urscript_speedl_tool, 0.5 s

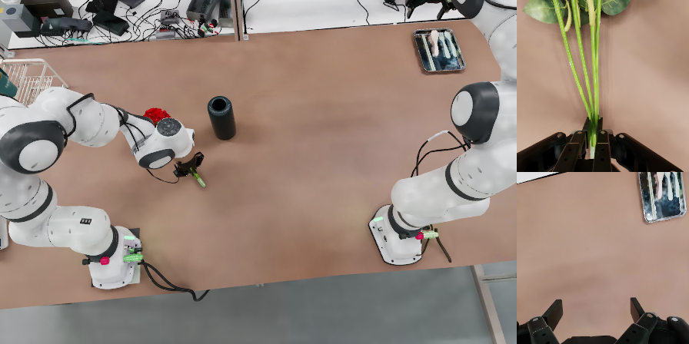R 507 749 828, 1 100 0, 99 -1 -11, 88. L -285 1172 479, 0 100 0, 75 0 66, 11. Camera 1198, -2 93 38, 100 2 0

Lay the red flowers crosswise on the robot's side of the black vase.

speedl(in_tool([-0.028, -0.029, -0.002, 0.00, 0.00, 0.00]), a=5) # right
rq_move(0) # right
speedl(in_tool([0.001, -0.004, -0.043, 0.00, 0.01, 0.00]), a=5) # left
rq_move(254) # left
